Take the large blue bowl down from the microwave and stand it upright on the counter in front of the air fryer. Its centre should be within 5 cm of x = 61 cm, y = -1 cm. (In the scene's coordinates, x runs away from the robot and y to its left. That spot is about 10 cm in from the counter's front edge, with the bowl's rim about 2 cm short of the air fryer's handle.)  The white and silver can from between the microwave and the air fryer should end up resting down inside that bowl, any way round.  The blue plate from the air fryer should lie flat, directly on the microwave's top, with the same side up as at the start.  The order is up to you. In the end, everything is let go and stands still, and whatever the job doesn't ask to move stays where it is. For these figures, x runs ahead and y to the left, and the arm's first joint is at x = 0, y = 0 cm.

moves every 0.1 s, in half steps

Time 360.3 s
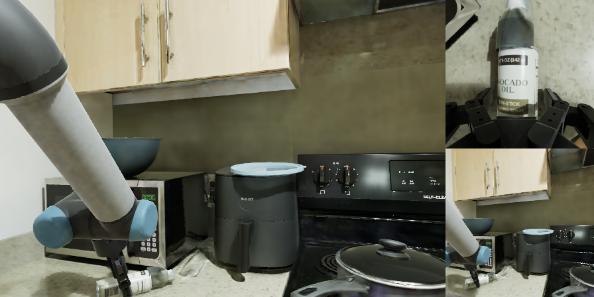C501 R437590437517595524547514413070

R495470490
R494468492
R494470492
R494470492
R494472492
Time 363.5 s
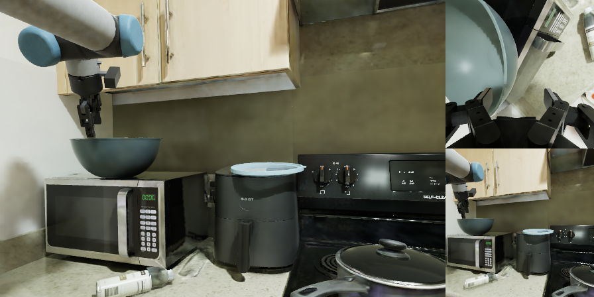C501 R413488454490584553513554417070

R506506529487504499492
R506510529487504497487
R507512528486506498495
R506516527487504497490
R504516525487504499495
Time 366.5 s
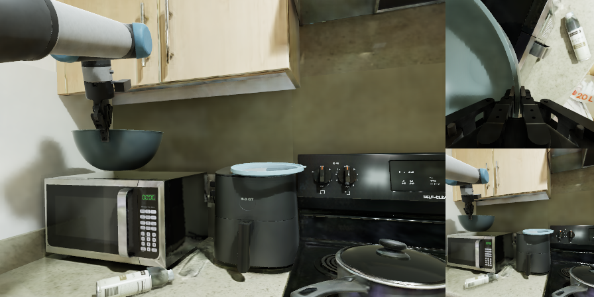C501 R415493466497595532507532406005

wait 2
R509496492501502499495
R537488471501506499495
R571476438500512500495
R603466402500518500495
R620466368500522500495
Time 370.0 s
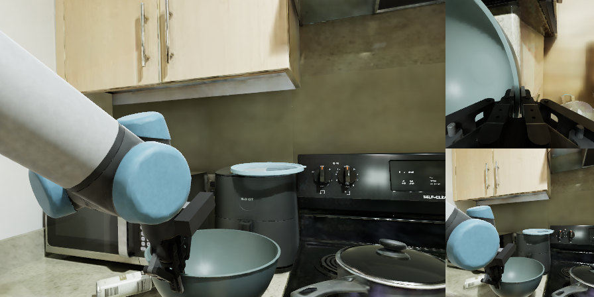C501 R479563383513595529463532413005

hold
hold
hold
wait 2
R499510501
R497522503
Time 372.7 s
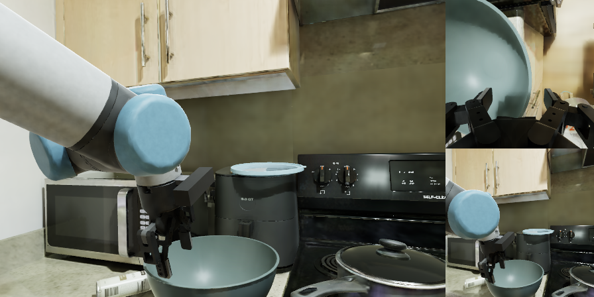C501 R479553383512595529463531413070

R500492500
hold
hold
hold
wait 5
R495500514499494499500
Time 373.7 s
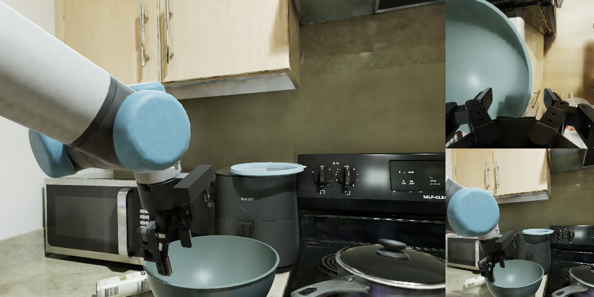C501 R479552383512595529463531412070

R478496555493476496500
R447496611487452494500
R410502661480430490500
R372516689475418489500
R339530694474412487500
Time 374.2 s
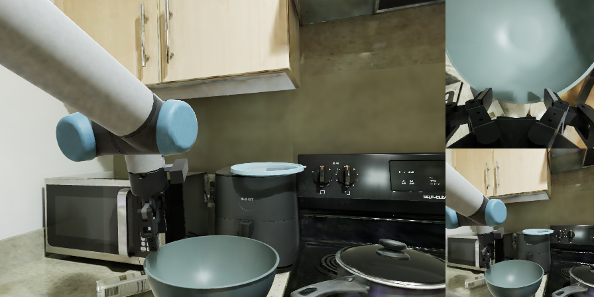C501 R461552413507598521507520402070

R322542673478418489500
R335546634482432490500
R384538582488454492500
R445522534494478495500
R486510506499494499500
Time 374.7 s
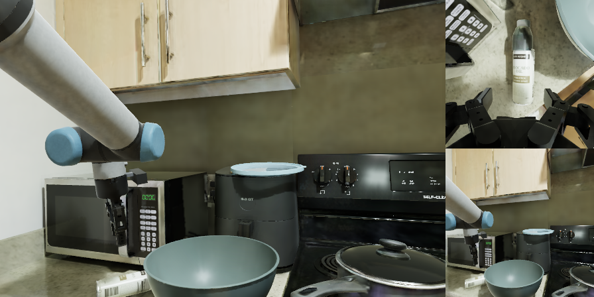C501 R434558436506599513546509412070

R500506500
R500504500
R501504499
R501504499
R501504499
R500504500
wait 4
R510538504496500502500
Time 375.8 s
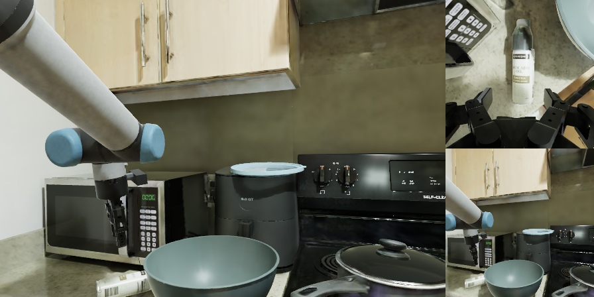C501 R434559436506599513546509412070

R523608507493498505500
R529638507492496506500
R517592502496496504500
R506528500
hold
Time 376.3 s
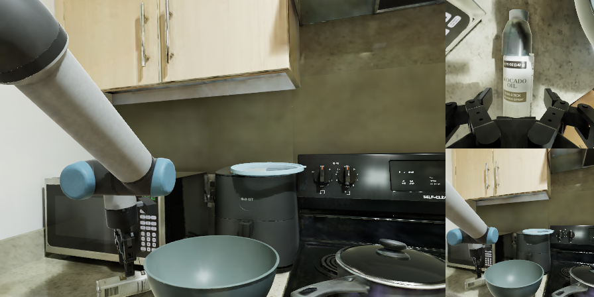C501 R438578437503599510548507412070

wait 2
R501510501
R500522503
R500532503
R497534503
R497536503
R497536503
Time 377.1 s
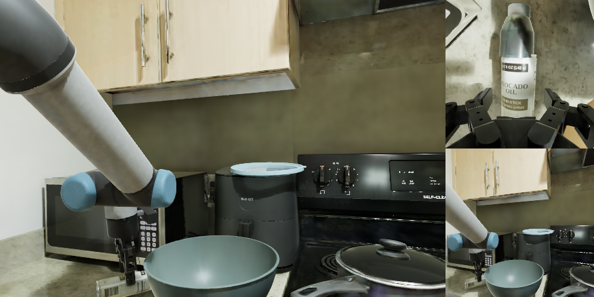C501 R438584437503599510548507413070

R499526501
R499524501499500499491
R499524501499500499491
R499518501500500500460
R499508501500500500460
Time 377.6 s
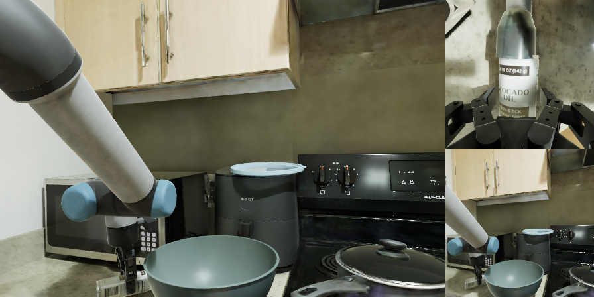C501 R438589438504599509548507412054

R497500500500500500460
R497500500500500500460
R497498500500500500460
R499494501500500500460
R500482500
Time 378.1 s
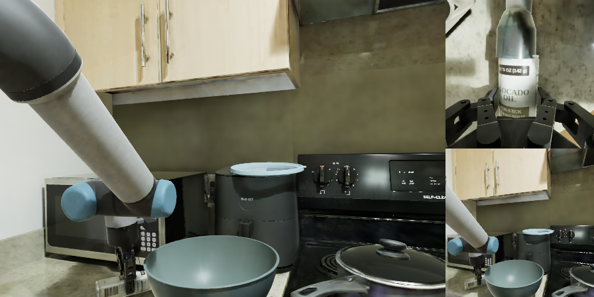C501 R438589438504600509548506412048

R499470501
R500464503500498500490
R499462504
R500462503
R499460504500500500490
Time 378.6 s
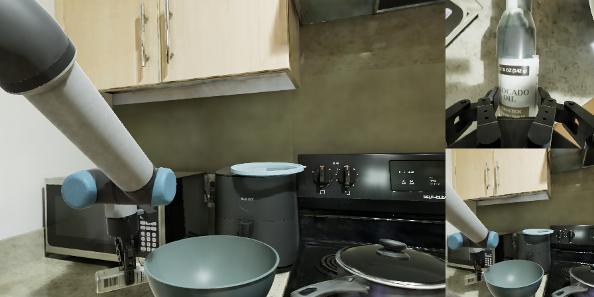C501 R438582437503600508549506413048

R502462504
R500460506
R502462504499500499490
R500460506
R500460506
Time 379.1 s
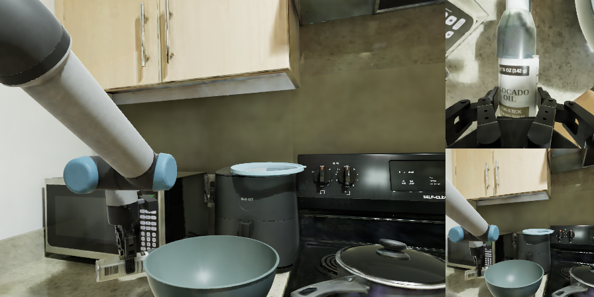C501 R438575438503600506549504413048

R499460504
R499460504
R499460504
R499458504500498500490
R500460503
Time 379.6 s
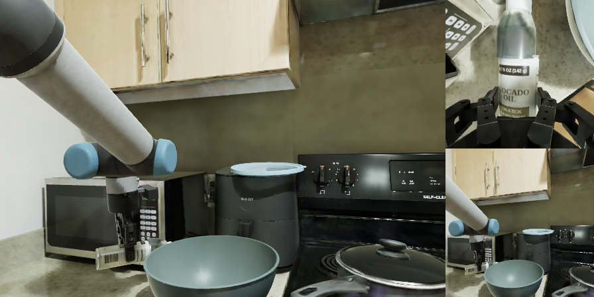C501 R438569438503600506549504413048

R500460503
R502460504
R502458504499500499490
R502460504
R500460503
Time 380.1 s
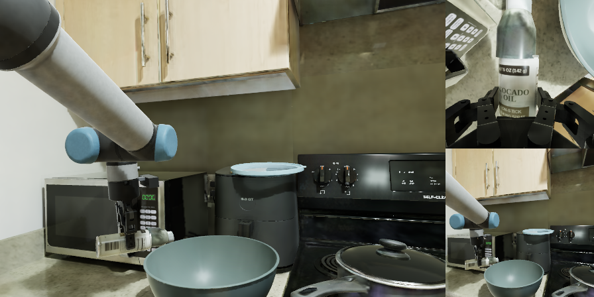C501 R439562438503600504549502413048

R500460503
R500460503
R502460504
R502460504500498500490
R503460503
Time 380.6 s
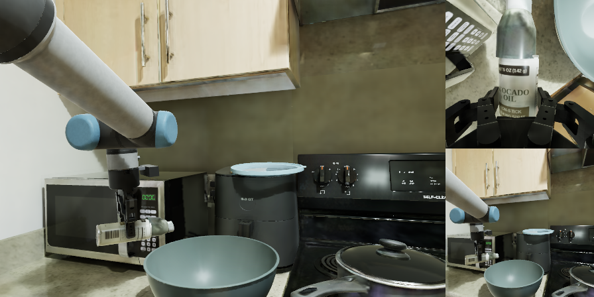C501 R439554438503600504550502413048

R501472501
R501484501
R500492503
R500492503
R499494501
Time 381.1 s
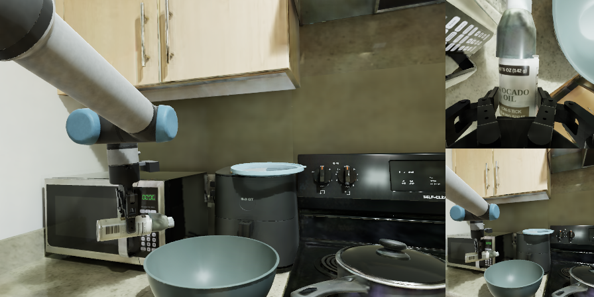C501 R439552438503600504550502414048

R500496500
hold
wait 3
R561500479499520499490
R690504425497560495490
R794510362497598492490
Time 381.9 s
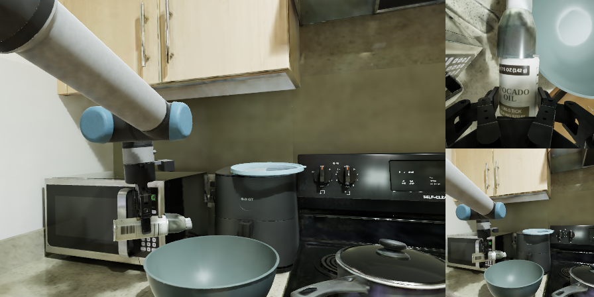C501 R458552431506600502530500405048

R715510391498572493490
R638508414498550496490
R549504466499518499490
R538504472499514499490
hold
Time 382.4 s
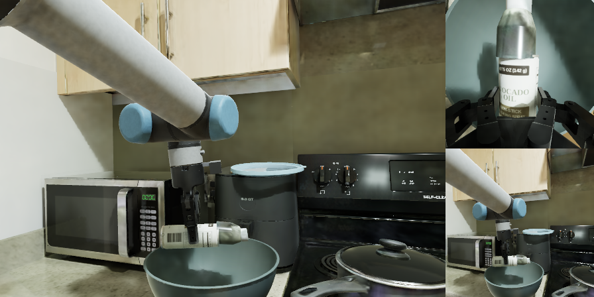C501 R484552417509600499500499400048

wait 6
R501514499
R505526497
R507534495
R508536497
R505536497
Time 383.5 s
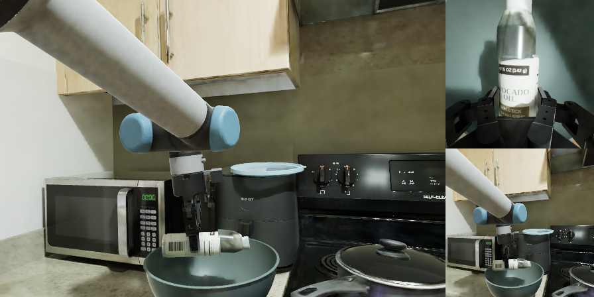C501 R484557416509600499500499400048

R505534497
R507534495
R508534497
R508538497
R507536495
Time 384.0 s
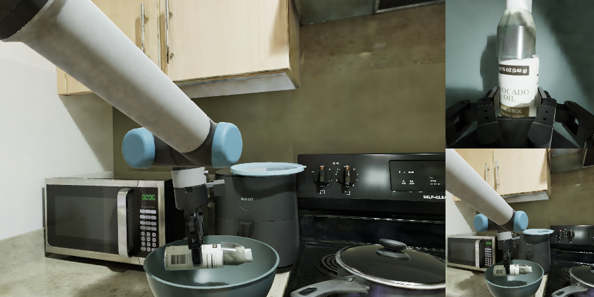C501 R486565416509600499500499400048

R508538494
R507536495
R508534497500500503490
R507534495
R507534495
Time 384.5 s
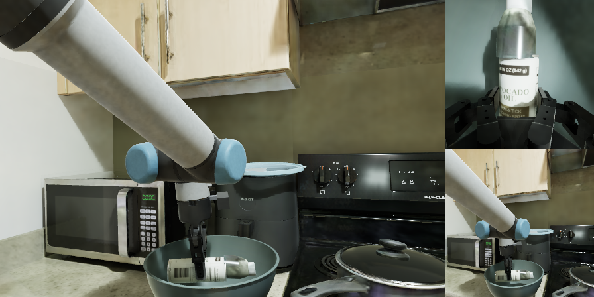C501 R487572415509600500500500400048

R507536495
R508536497
R508538497
R505536497
R503528497
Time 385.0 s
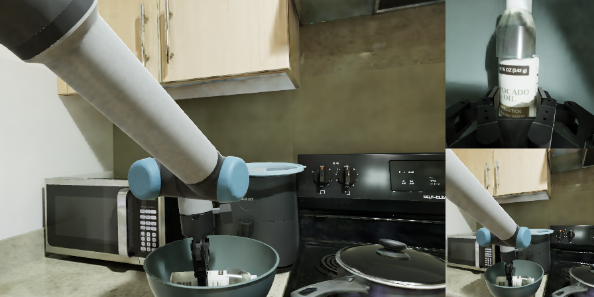C501 R489579414509600500500500400048

R501524499
R501514499499500501518
R501508499499500501518
R501502499499500501518
R500502500499500501512
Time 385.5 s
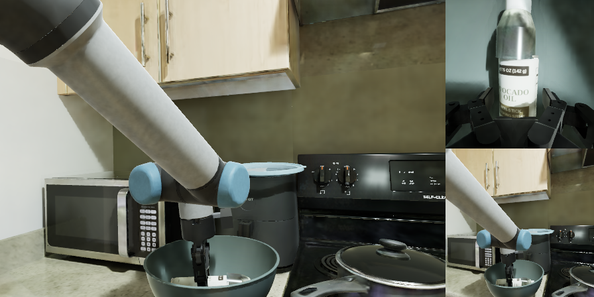C501 R489581414508600499500499400066

R500490500
R500478500
R499466501
R499464501
R499462501
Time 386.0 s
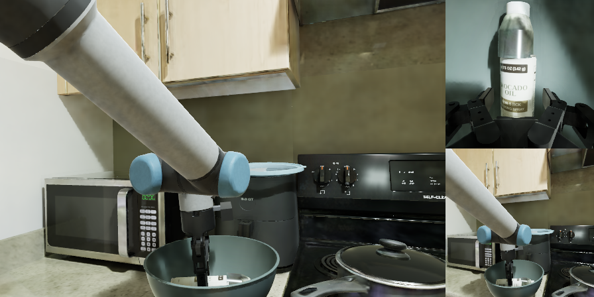C501 R488576414507600498500498400066

R496462502
R496462502
R496466502
R499478501
R500488503
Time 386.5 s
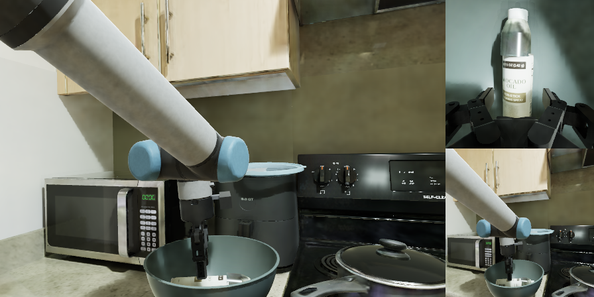C501 R488570414507600498500498400066

R500494503
R499494501
R499496501
R499496501
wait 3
R518472524513508498500
R571398579538526496500
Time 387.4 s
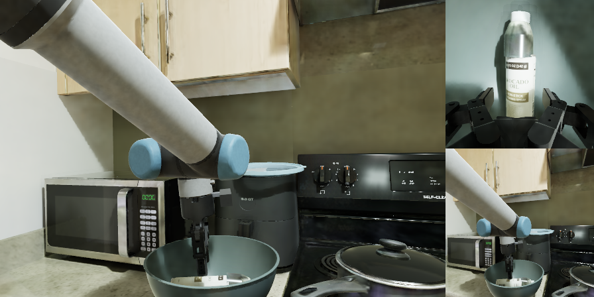C501 R490567417508600503497503400066

R633296634570546493500
R608334601555536495500
R614298591561536495500
R609284573562532496500
R596310561554528497500
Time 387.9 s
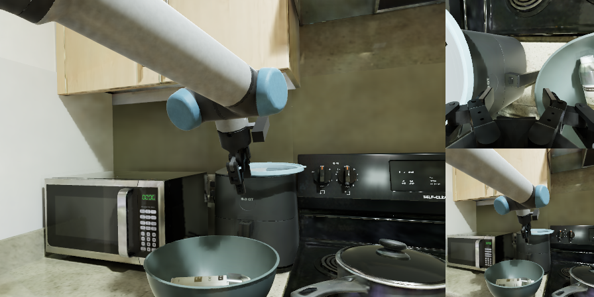C501 R516521440519587546470550419066

R554386527531514498500
R520460507510504498500
R517470505508504499500
hold
hold
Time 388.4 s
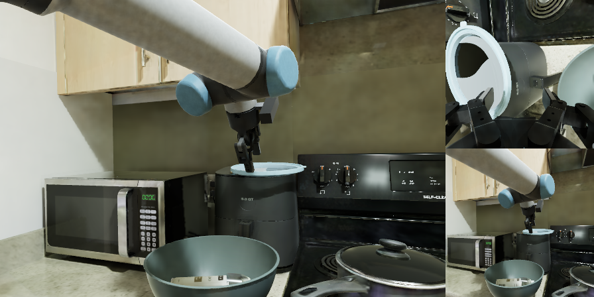C501 R521512442521582553467557425066

hold
hold
R503502508493500502493
R505502518488500505493
R509504526483500507487
R509506526483500507493
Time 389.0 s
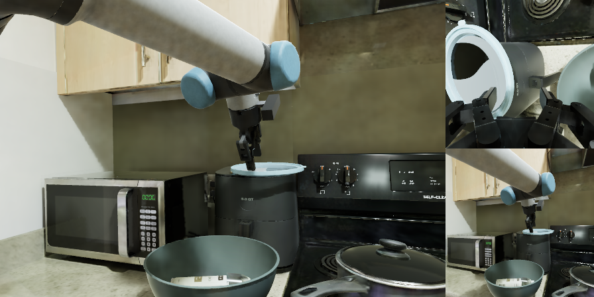C501 R522511445519586547466551421056

R507510528483500507487
R507512528483500507493
R507516528482500508487
R507516525482500508493
R506520524482500508489
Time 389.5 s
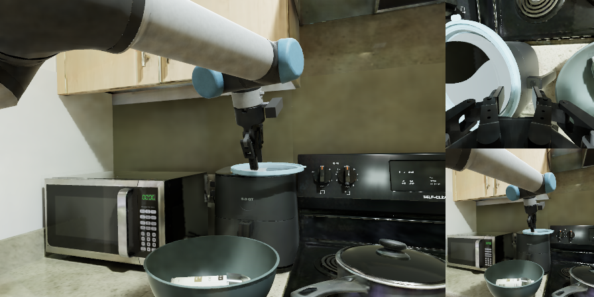C501 R523513450514592536463538415039

R505524521485500508495
R505528518483500507495
R504530514483500507500
R502522510488498505500
R501522508495498503491
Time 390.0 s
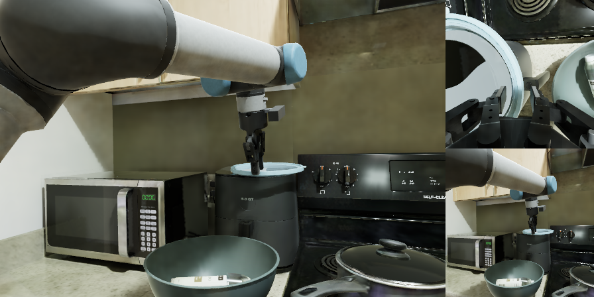C501 R524517453510596526462527412034

R500522506499500501491
R500520506500500500467
R500512503499500501475
R500508503499500501476
R499506501499500501485
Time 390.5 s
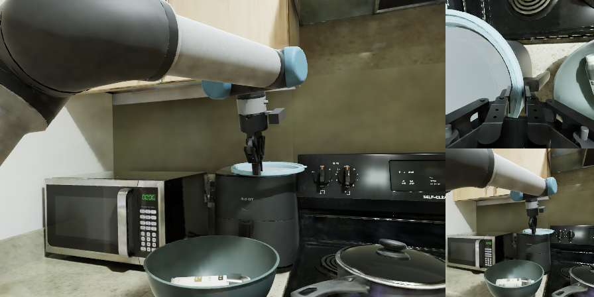C501 R524519454509596525462527412016

R500504503500500500485
R500500503500500500485
R498490496504500498490
R495482490508500497490
R494478486511500497490
R494472486512500495490
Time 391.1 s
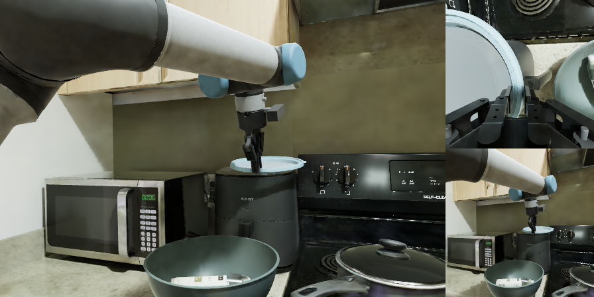C501 R524516452511595530462532413016

R495470485512500495490
R495470485512500495490
R495482490507500498490
R498492496
hold
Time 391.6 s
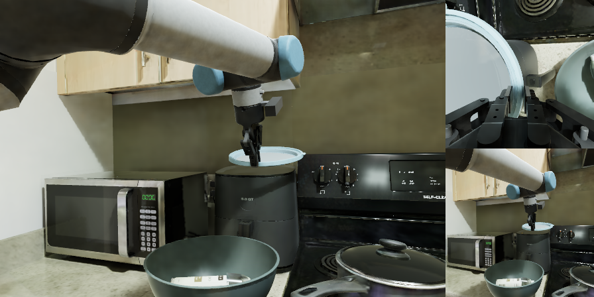C501 R523512450513592536463538415016

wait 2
R469498523499492499490
R384502576492474501490
R267508636483450501490
R311510605486460501490
R262514602484450500490
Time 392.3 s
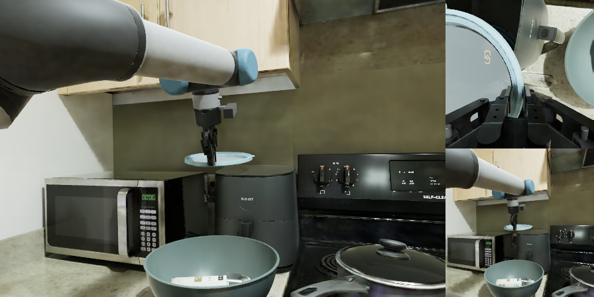C501 R491513469505595531485531406016

R219520588480444498490
R252516577484452500490
R290518544486460498490
R355516521490472499490
R378510517493476499490
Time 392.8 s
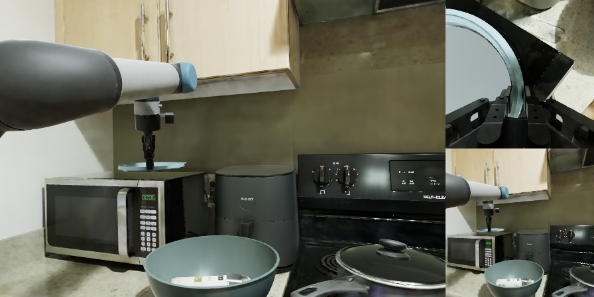C501 R441515481497598520518520404015

R470506503
R499504501
hold
hold
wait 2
R500514500497500500490
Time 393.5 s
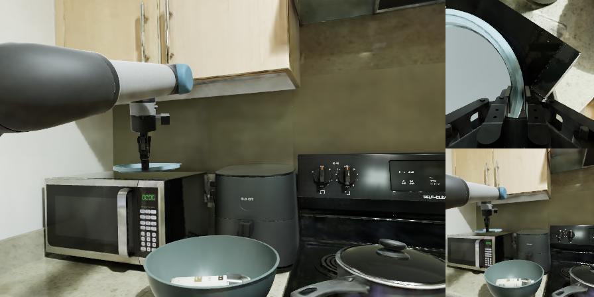C501 R439516481496598520519520404015

R500526500494500500490
R500526500
R500520500
R500514500
R499510499500500500520
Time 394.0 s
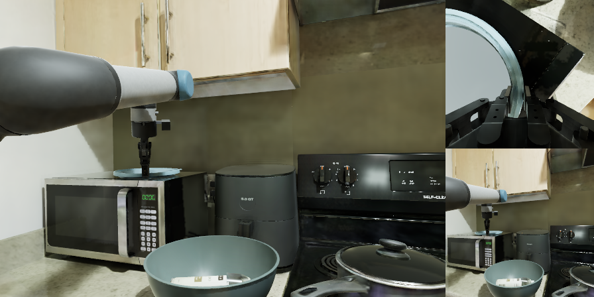C501 R439520482496598518519518403015

R499502499500500500520
R499502499500500500520
R499500499500500500511
R499488499
R499472499
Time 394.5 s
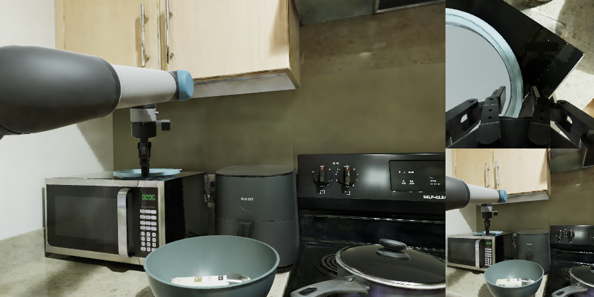C501 R439520481496598518519518403035

R500468500
R501472496500500500510
R502474491499500499510
R503474484499500499525
R505472483500500500515
